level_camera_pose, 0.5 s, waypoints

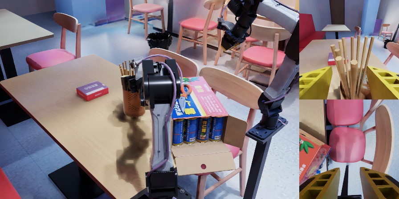R 346 466 1231, -28 90 33, 75 -1 66, 30. L -75 526 1071, -51 4 86, 86 -6 51, 52. Camera 729, 0 51 86, 100 0 0
R587617558472590533575499566030 L481631518449504586586494551052

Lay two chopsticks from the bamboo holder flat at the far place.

L483633518450506587586496550052
